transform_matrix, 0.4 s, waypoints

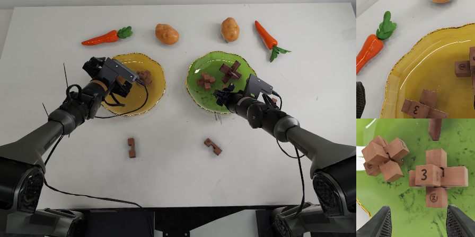R 367 -156 90, 58 24 -77, -25 -85 -46, 43. L 444 186 142, 80 -18 -58, -47 -79 -40, 86. Camera 0 0 850, 37 -1 -93, -2 -100 0
right matrix: 0.772 -0.253 0.584 0.367 -0.464 -0.852 0.243 -0.156 0.436 -0.458 -0.775 0.090; gripper: 0.043
left matrix: 0.384 -0.468 0.796 0.444 -0.586 -0.790 -0.181 0.186 0.714 -0.397 -0.577 0.142; gripper: 0.086

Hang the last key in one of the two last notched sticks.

right matrix: 0.520 -0.314 0.794 0.345 -0.498 -0.867 -0.017 -0.182 0.694 -0.386 -0.607 0.091; gripper: 0.044
left matrix: 0.416 -0.776 0.473 0.352 -0.819 -0.546 -0.176 0.180 0.395 -0.315 -0.863 0.092
